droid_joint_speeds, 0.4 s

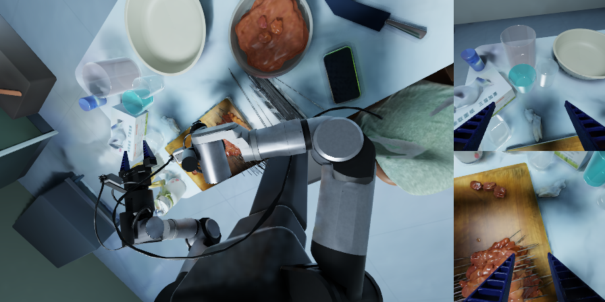R joints -51 -39 51 -109 -62 66 -102, 338 41 134, 10 58 -81, 98 -17 -1, 50. L joints -9 9 8 -139 14 83 93, 443 230 240, 83 -10 -56, -13 -99 -2, 103. Camera 392 -399 787, -19 51 -84, -60 -74 -32

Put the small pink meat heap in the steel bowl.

[-0.06, 0.38, 0.13, 0.21, 0.16, -0.01, -0.03, 0.51, 0.00, 0.00, 0.00, 0.00, 0.00, 0.00, 0.00, 0.00]
